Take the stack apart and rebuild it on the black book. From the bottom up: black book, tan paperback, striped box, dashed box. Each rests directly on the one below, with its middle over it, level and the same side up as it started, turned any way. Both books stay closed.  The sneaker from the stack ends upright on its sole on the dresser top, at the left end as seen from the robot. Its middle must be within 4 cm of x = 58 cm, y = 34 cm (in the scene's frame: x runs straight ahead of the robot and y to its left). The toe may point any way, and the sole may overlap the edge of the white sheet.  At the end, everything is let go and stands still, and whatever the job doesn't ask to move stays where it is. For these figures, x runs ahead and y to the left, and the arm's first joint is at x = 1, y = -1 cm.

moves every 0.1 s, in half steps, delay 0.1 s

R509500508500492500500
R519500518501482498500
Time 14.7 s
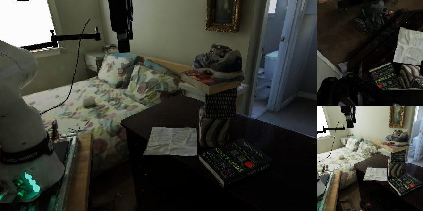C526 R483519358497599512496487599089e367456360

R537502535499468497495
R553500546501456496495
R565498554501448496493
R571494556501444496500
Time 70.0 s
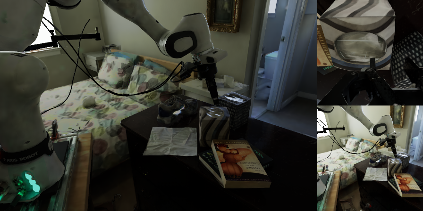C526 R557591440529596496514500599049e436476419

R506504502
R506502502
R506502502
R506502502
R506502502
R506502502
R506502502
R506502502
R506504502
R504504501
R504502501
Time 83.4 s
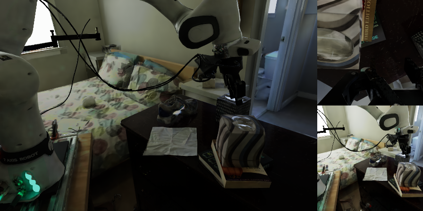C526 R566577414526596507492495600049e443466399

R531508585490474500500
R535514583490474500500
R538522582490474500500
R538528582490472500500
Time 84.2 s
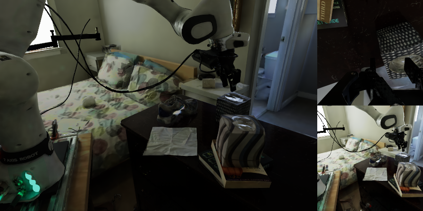C526 R570578442526596513466496594049e447472405

R541550582492474502500
R542554583493474500500
R541558582493476500500
R540558576493478500500
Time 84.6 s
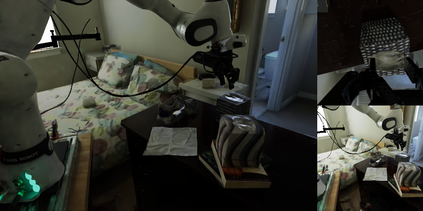C526 R573581456526595516454497589049e451478409

R538556568494480501500
R536550557494482501500
R534546545494484501500
R529542535493488503500
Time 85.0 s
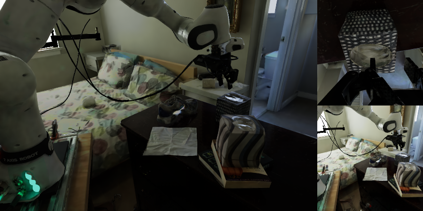C526 R575585466525595518446498584049e454484412

R524536521493492503500
R522534518493492503500
R520532514493492503500
R520534514493494503500
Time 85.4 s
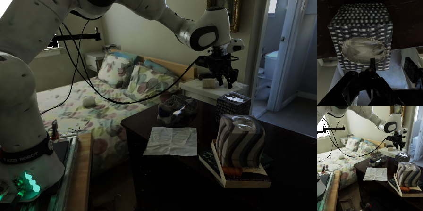C526 R576587470525595519443499582049e456488414

R518534513493494503500
R518536513493494503500
R517536514493494503500
R516534509493494503500
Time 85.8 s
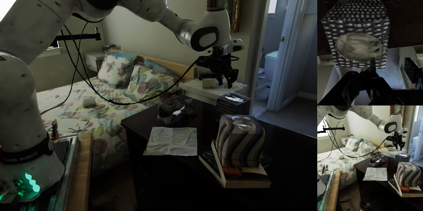C526 R577588473525595520441499581049e457490414

R516532501493496503500
R515530496493498503500
R515528493493498503500
R512528494493498503500
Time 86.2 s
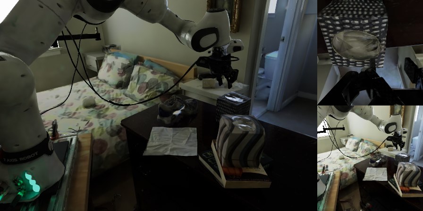C526 R577588474525595520440499580049e458492415

R512528494493498503500
R512524496
R512514501
R508504506
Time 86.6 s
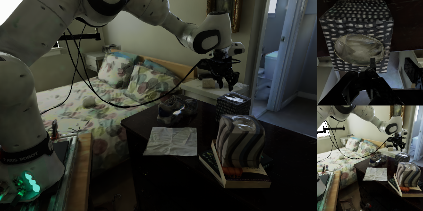C526 R578592472523596517439500579049e459494415

R503496507
R499492504
R497494501
R497496498
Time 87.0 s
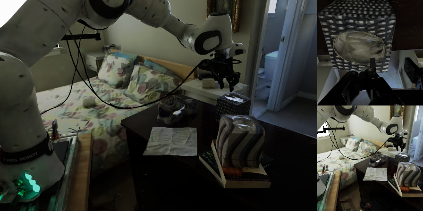C526 R579592473524596518439501579049e460496415

R495498497
R495498497
R495498497
R495498497
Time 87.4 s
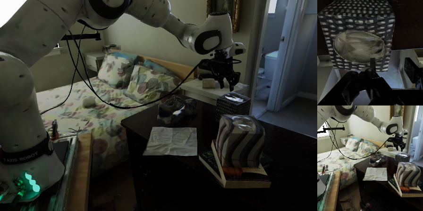C526 R579592473524596517440500580049e460496415

R495500497
R495498497
R495498497
R495500497
R495500497
R495498497
R497498498
R496496499
R497498501
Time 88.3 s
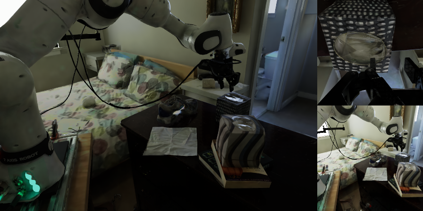C526 R579592473523596517440500580049e460495415

hold
hold
hold
hold
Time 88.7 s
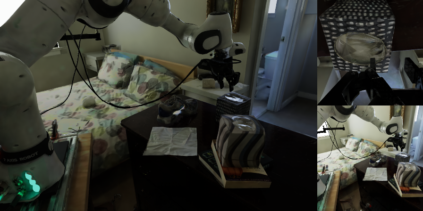C526 R579592473523596517440500580049e460495415

hold
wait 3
R504518501
R507534500500504500500
R507552500
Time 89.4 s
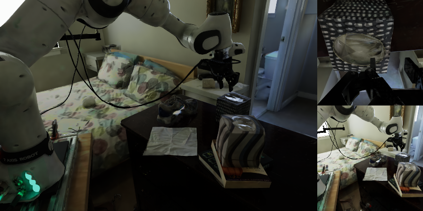C526 R578592473523596517440500580049e460495415

R511564502
R515564503
R517558504
R518548505
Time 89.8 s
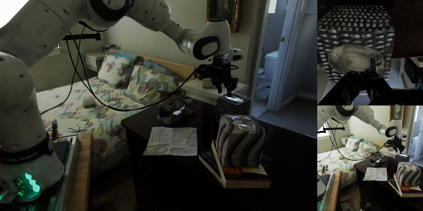C526 R577600472522596516440500580049e461497416

R518538505
R520528506505502496500
R520520506505502496500
R520514506505502496460
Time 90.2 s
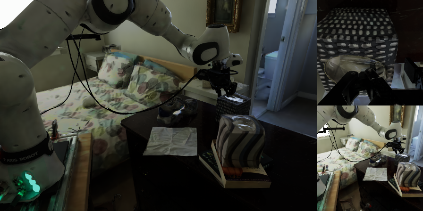C526 R577604472522596516440501580049e461499416

R520512506504502498460
R518512505504502498460
R517512507504502498464
R517512507504502498474
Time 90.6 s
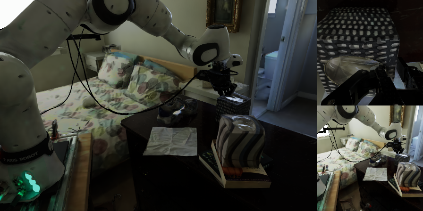C526 R577604472523596516441500580016e462500416

R516508509504502498484
R512506508503500499490
R508506506501500498490
R505490503500500500490
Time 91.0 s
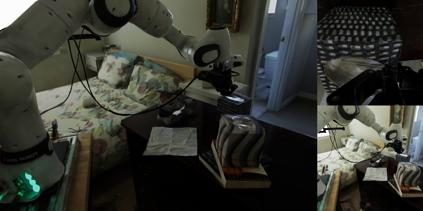C526 R579604473524596517441500581010e462501416

R502474501
R500460500
R497448498
R493454495
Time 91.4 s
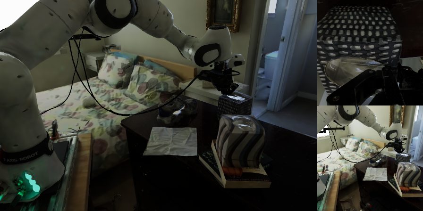C526 R581603474525595518441500581010e463502416

R488462492
R484470489
R483474486497500505490
R483474486497500505490
